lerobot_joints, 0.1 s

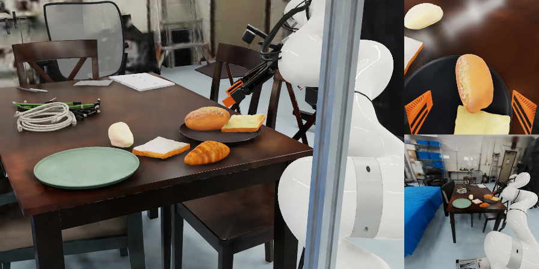R joints -34 -70 -140 52 -77 -104, 822 -246 102, 44 65 -62, 82 -57 0, 122. Camera -499 533 508, 84 -44 -32, -46 -89 0
{"j1.pos": -33.8, "j2.pos": -70.0, "j3.pos": -140.2, "j4.pos": 52.5, "j5.pos": -77.5, "j6.pos": -103.8, "grip.pos": 86}

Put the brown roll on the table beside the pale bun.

{"j1.pos": -31.3, "j2.pos": -70.9, "j3.pos": -139.7, "j4.pos": 53.4, "j5.pos": -74.5, "j6.pos": -103.9, "grip.pos": 86}
